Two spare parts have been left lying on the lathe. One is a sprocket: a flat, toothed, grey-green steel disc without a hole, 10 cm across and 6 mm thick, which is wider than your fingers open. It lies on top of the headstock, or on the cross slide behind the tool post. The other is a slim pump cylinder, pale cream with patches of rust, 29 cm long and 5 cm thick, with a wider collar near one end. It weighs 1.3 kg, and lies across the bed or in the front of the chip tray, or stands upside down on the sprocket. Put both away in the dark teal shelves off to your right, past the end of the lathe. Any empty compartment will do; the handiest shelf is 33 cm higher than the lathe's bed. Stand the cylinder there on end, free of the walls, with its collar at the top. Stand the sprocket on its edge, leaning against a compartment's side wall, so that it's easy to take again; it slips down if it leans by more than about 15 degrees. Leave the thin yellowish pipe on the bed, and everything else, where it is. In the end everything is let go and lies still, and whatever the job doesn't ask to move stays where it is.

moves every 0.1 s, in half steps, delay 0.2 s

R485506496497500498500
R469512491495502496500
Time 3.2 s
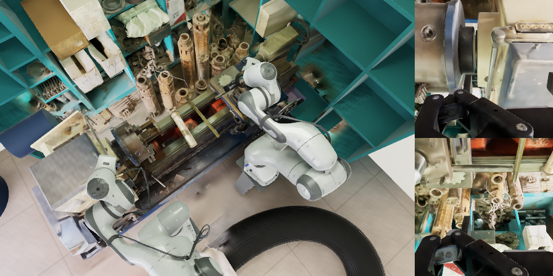C571 R535780417469587538420497441088e614736289 L392781308473588539421502439087e493738197

R431524484489502491500
R406532477484504488500
R389540476480504487500
R390538475481504488500
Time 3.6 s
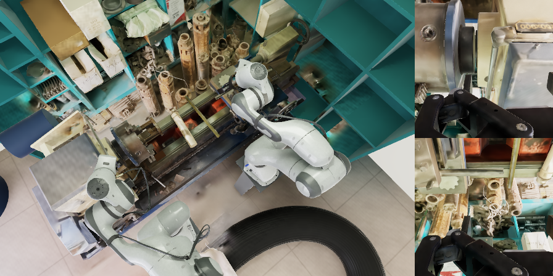C571 R523785413475592531419498442088e610730296 L392781308473588539421502439087e493738197

R393536474481504488500
R391536470481504485500
R390538472481504485500
R389538473481504485500
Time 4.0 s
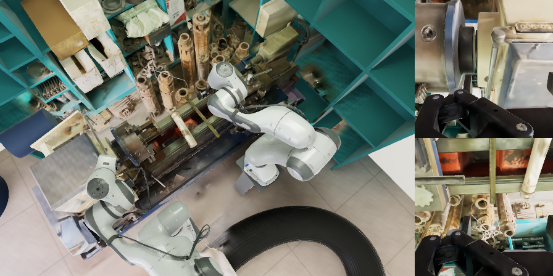C571 R503793408484597520417498444088e598718310 L392781308473588539421502439087e493738197

R397544475481504488500
R406546477483504489500
R422558482487504490500
R431566481490504490500
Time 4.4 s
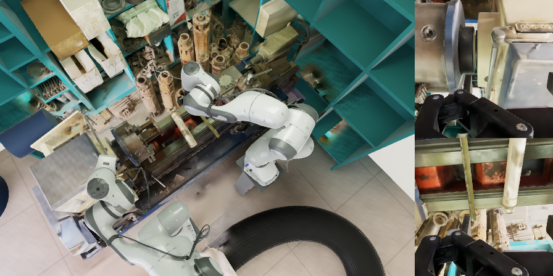C571 R481802402494600507416499447088e580710328 L392781308473588539421502439087e493738197

R444580487491502493495
R453586491494502495495
R471598495497502498493
R479604494498500499500
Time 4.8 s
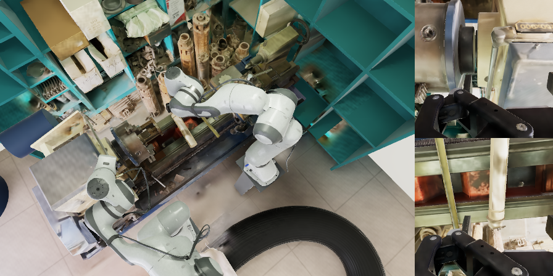C571 R467818398500600499414500448085e566711342 L392781308473588539421502439087e493738197

R491612498500500500494
R496614502
R500602500500500500493
R500590500
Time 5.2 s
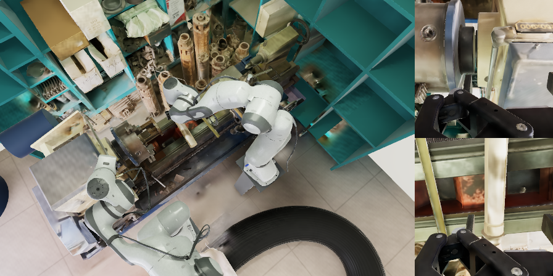C571 R464841397502600497414500449078e556714353 L392781308473588539421502439087e493738197

R499568502503500500495
R497556500
R498534499
R499520502
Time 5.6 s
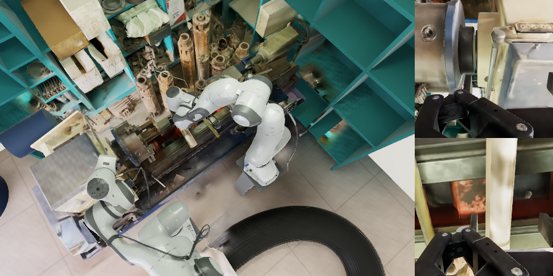C571 R464860396502600497414500449071e548719362 L392781308473588539421502439087e493738197

R500508503
hold
hold
hold
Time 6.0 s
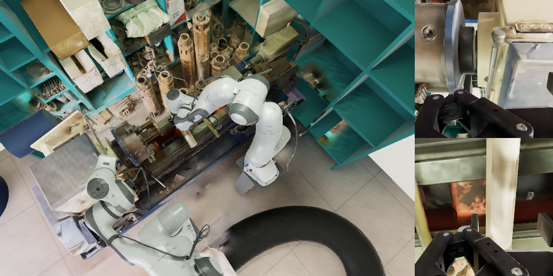C571 R465862397502600498414500449071e546721364 L392781308473588539421502439087e493738197

R498520499
R498538499497500500500
R500566500
R500576503
R498574499
R497566498
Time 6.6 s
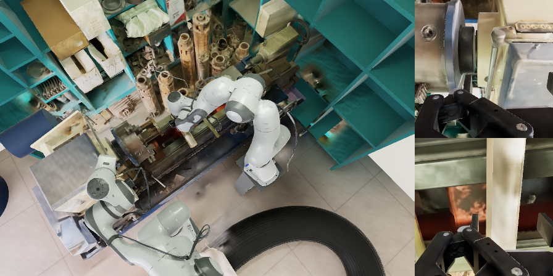C571 R465872396502600496414500449071e542725368 L392781308473588539421502439087e493738197

R499542502
R499528502
R499508502500500500460
R497502500500500500460
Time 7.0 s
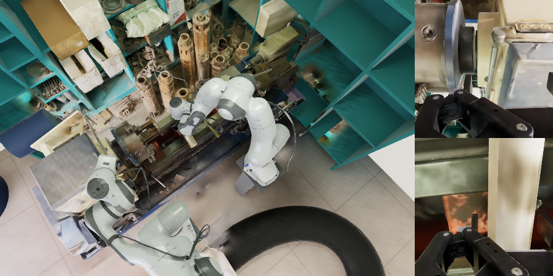C571 R465884396502600496414500449071e535731373 L392781308473588539421502439087e493738197

R499500502500500500460
R500500500500500500460
R500500500500500500460
R500500500500500500460
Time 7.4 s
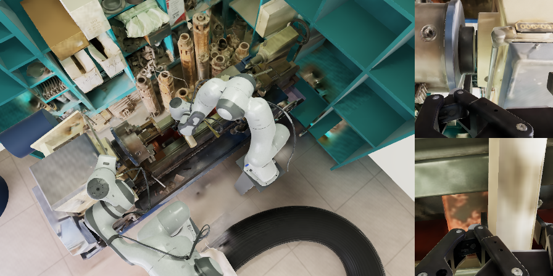C571 R465884396502600496414500449051e535732373 L392781308473588539421502439087e493738197

R500500500500500500460
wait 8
R500488500
R500476500
R502436501
R499400504
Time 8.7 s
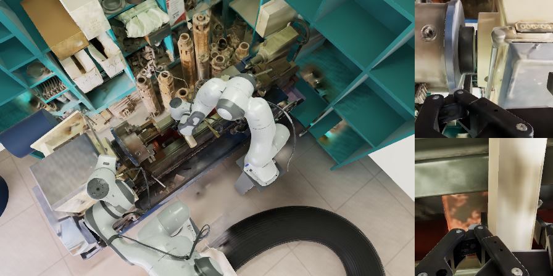C571 R465884396502600496414500449051e537729371 L392781308473588539421502439087e493738197

R511358511
R523344516
R531332519
R528330519
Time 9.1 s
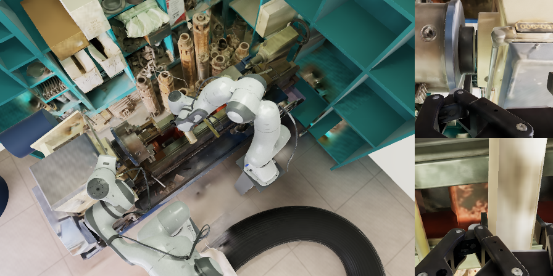C571 R468860398502600497414500449051e548720362 L392781308473588539421502439087e493738197

R529336518
R533340523500500497490
R544350532504500495490
R550358537506500492490
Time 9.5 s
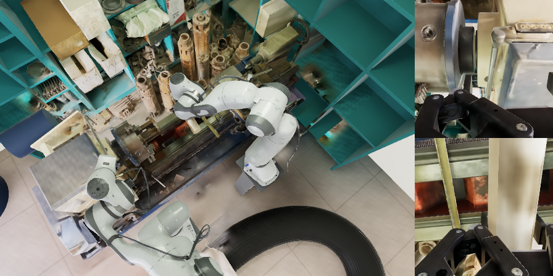C571 R475827403503600497414501449051e564711346 L392781308473588539421502439087e493738197

R567374545511502489490
R577382551514502486490
R589394558519502482490
R599402562522502479490
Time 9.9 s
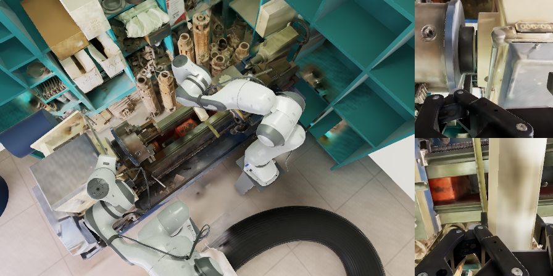C571 R486804411510599503414510450051e572710337 L392781308473588539421502439087e493738197

R609416571525502474490
R619424576527502473490
R628430580531502471490
R629430582532502469490
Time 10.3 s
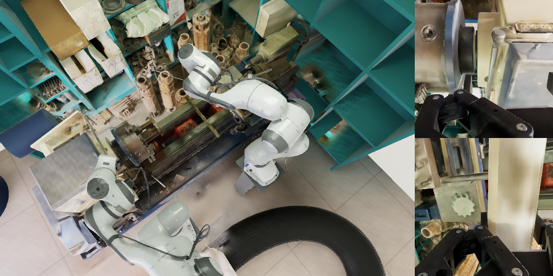C571 R508787425527594519416533456051e577710330 L392781308473588539421502439087e493738197

R630432580532502469490
R628432580532502469490
R631434583535502472490
R632438578535504474490
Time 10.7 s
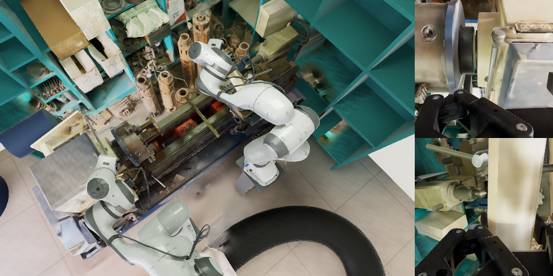C571 R536775442548580537426559468051e580711325 L392781308473588539421502439087e493738197

R634446575537506479490
R637446572540508481490
R638454568541510487490
R640458565543512491490
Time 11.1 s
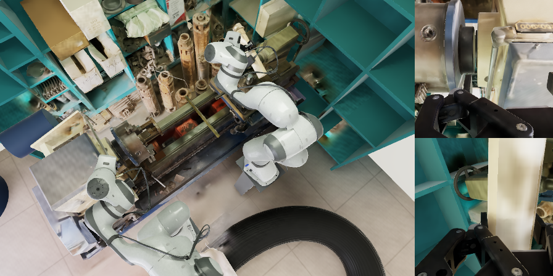C571 R569765460564556553438578493051e580712320 L392781308473588539421502439087e493738197

R643464562546512493490
R644468560548514497490
R645476556550516501490
R647476555552518505490
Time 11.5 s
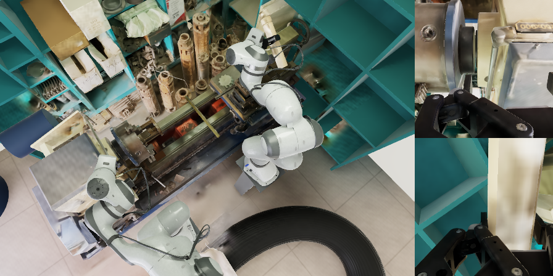C571 R600761473572535559441577526051e579711322 L392781308473588539421502439087e493738197

R650480552557516509490
R651482551557516512490
R650486549557516512490
R650484549557518512490
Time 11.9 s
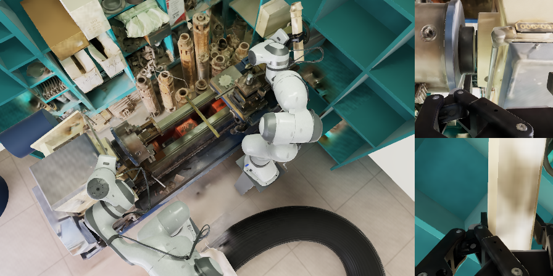C571 R628762481578521559441558557051e580710332 L392781308473588539421502439087e493738197

R649484554555516511490
R649484554551516510490
R642484556542512508490
R637484559533510506490
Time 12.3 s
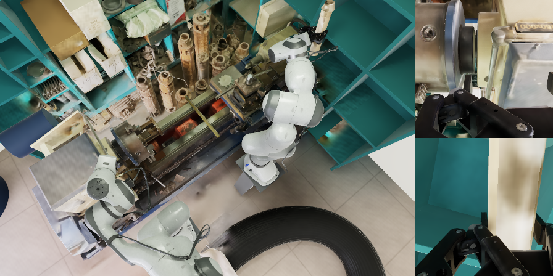C571 R665764492585506552448518583051e585712354 L392781308473588539421502439087e493738197

R630484564523506503490
R626484566516504500490
R610486567508500499490
R601482562
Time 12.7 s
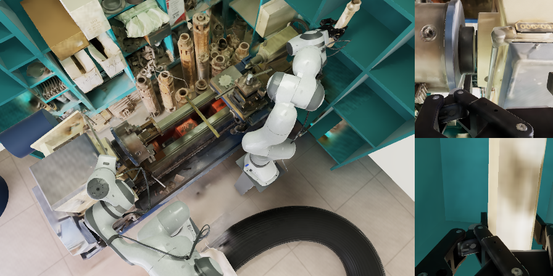C571 R690766502588502548452502588051e592718373 L392781308473588539421502439087e493738197

R582480552
R566478542
R540478527
R525474517
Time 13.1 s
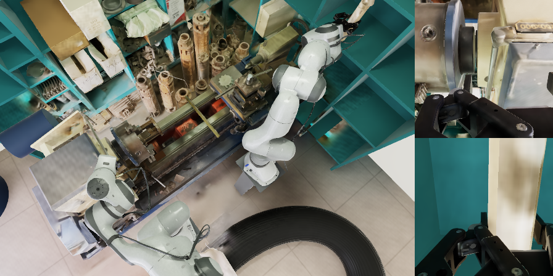C571 R711769514588502548452500588051e601730388 L392781308473588539421502439087e493738197

R509472507
R505472504
R502474501
R502476501
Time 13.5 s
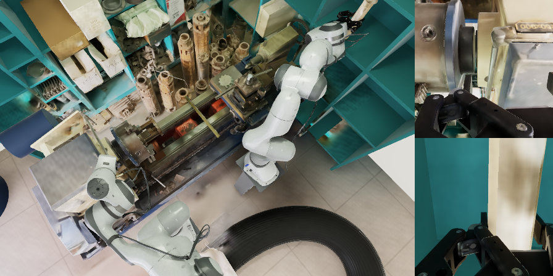C571 R714769516588502548452500588051e603734391 L392781308473588539421502439087e493738197

R502476501
R502474501
R503480500
R501492498
hold
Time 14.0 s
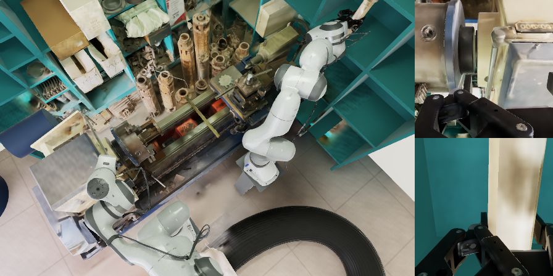C571 R714767516588501548452500588051e603733391 L392781308473588539421502439087e493738197

hold
R500496500
hold
hold
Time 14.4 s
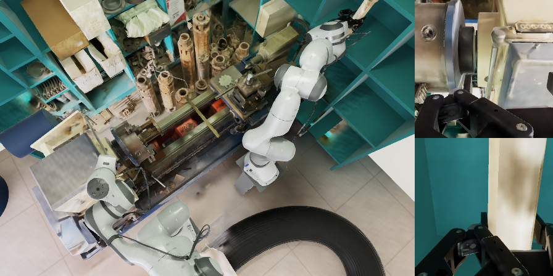C571 R714766516588501548452500588051e603733391 L392781308473588539421502439087e493738197

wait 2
R500506500
R500512500
R500510500
R499508502
R499506502
R500508500
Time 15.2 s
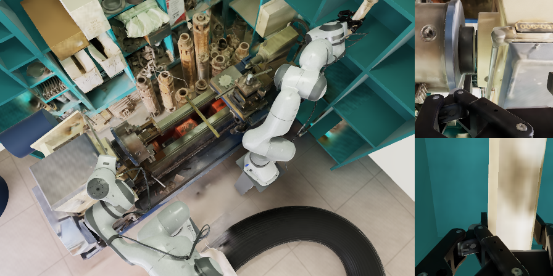C571 R714768516588501548452500588051e603734391 L392781308473588539421502439087e493738197

R500510500
R499510502
R499510502
R499510502
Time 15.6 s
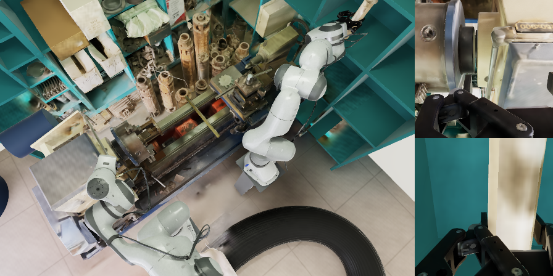C571 R714769516588501548452500588051e603734391 L392781308473588539421502439087e493738197

R502508501
R502508501
R500510500
R500514500
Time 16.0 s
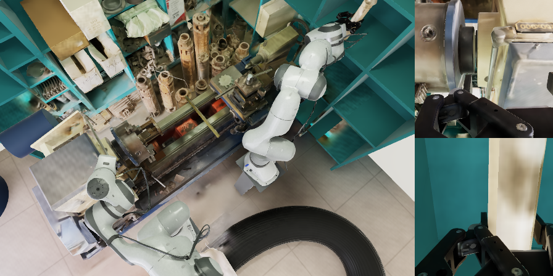C571 R714771516588501547453500588051e603734391 L392781308473588539421502439087e493738197

R500516500
R500520500
R500500500
R500500500500500500490
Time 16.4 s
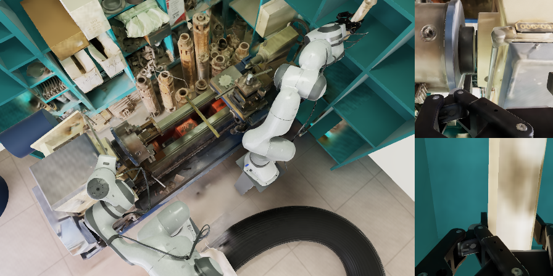C571 R714771516588500548452500588051e603734392 L392781308473588539421502439087e493738197

hold
hold
hold
R500502500500500500537
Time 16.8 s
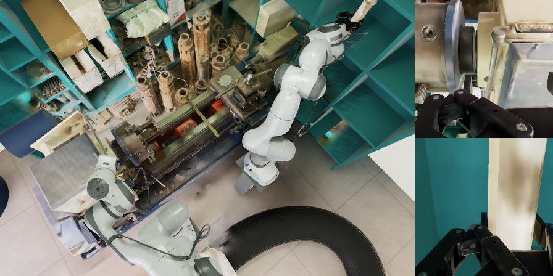C571 R714770516588500547453500588051e603734392 L392781308473588539421502439087e493738197

R500502500500500500537
R500500500500500500537
R496522499498498503528
R500520497499500502519
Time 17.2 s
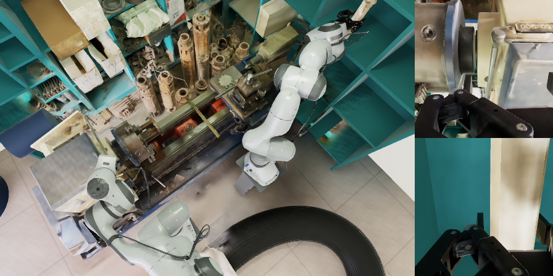C571 R714768516588498548452500588069e603734391 L392781308473588539421502439087e493738197

R500506500500500500509
hold
hold
hold
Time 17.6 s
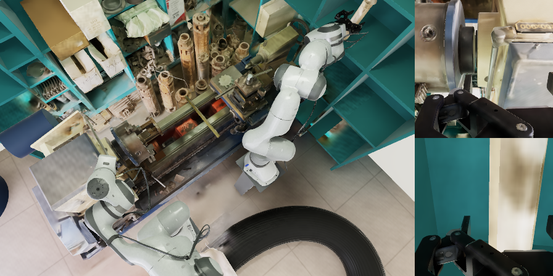C571 R714770516588499548452500588088e603734391 L392781308473588539421502439087e493738197

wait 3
R487500494
R474500487
R442498467
R420496452
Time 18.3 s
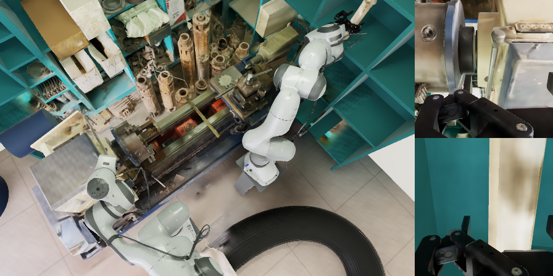C571 R712771515588500548452500588088e601731389 L392781308473588539421502439087e493738197

R402490443
R401484442
R398484445500500500500
R393484449499500502500
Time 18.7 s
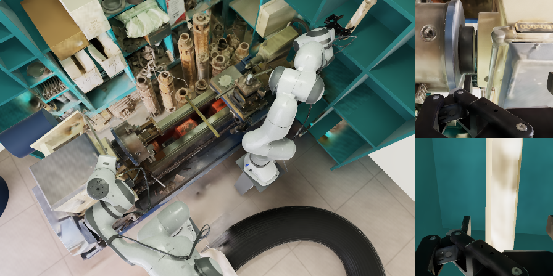C571 R696769507588500548452500588088e594723380 L392781308473588539421502439087e493738197

R387486462496500505494
R386490474495500509494
R387492482494500511490
R386492484493500509495
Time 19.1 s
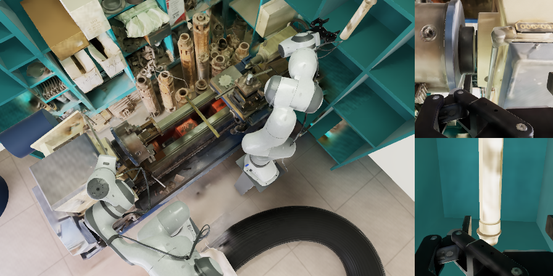C571 R672766498587503549451500587084e587714365 L392781308473588539421502439087e493738197

R384492485494500508490
R384492485494500511494
R384494485494500511489
R384492485493500509495
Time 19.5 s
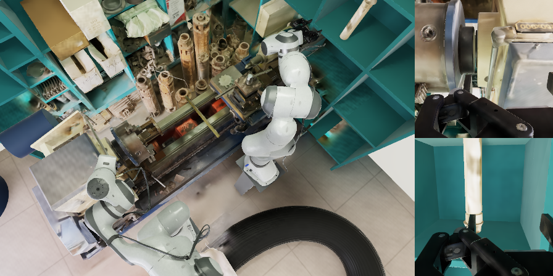C571 R644765496586513550450500587070e582711354 L392781308473588539421502439087e493738197

R384494485493500509490
R385492488493500509494
R387492485494500511488
R389496486493500512493
